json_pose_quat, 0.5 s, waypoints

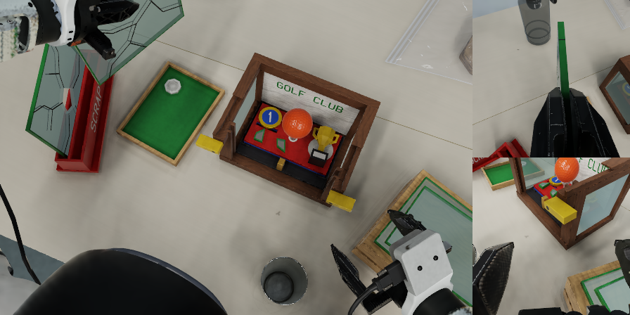R 278 -123 112, 49 76 -42, 84 -54 0, 83. L 371 254 228, 80 -26 -53, -30 -95 1, 6. Camera 99 -34 681, 32 17 -93, 46 -89 0
{"right": {"position": [0.278, -0.123, 0.112], "rotation": [0.258, -0.739, -0.405, -0.473], "gripper": 0.083}, "left": {"position": [0.371, 0.254, 0.228], "rotation": [0.076, 0.866, -0.132, 0.476], "gripper": 0.006}}

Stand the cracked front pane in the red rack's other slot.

{"right": {"position": [0.278, -0.123, 0.111], "rotation": [0.259, -0.739, -0.404, -0.473]}, "left": {"position": [0.309, 0.317, 0.164], "rotation": [-0.121, 0.867, 0.131, 0.466], "gripper": 0.000}}
